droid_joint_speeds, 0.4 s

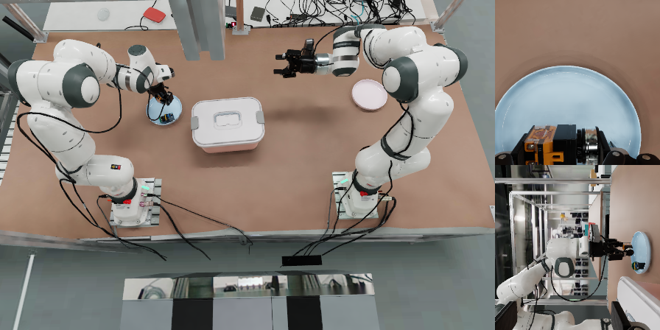R joints 6 13 9 -132 102 101 -57, 477 -142 301, 2 100 0, -1 0 -100, 89. L joints -4 12 -10 -141 4 152 8, 466 403 70, 0 0 -100, -44 -90 0, 65. Camera -319 6 1259, 33 -1 -94, -4 -100 0

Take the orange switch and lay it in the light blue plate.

[0.00, 0.00, 0.00, 0.00, 0.00, 0.00, 0.00, 0.00, -0.03, 0.13, 0.04, 0.02, 0.04, 0.11, -0.03, 0.71]
